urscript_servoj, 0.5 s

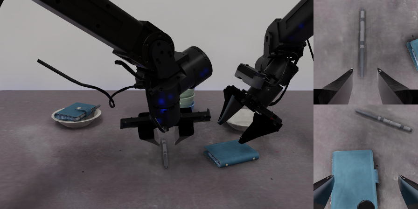R joints 5 121 95 -68 -38 -110, 381 -167 60, -12 61 -78, 93 34 12, 88. L joints -56 109 78 -35 -26 -54, 308 -18 63, 54 -5 -84, 4 -100 8, 31. Camera -319 -10 353, 95 2 -32, 2 -100 0
servoj([0.0805, 2.1062, 1.6546, -1.1806, -0.6673, -1.9263]) # right
rq_move(2) # right
servoj([-0.9801, 1.9063, 1.3572, -0.6068, -0.4567, -0.9356]) # left
rq_move(167) # left

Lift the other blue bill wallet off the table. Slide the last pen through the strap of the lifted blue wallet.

servoj([0.0632, 2.1110, 1.6386, -1.2322, -0.6560, -1.9994]) # right
rq_move(1) # right
servoj([-0.9801, 1.9063, 1.3572, -0.6091, -0.4587, -0.9364]) # left
rq_move(168) # left
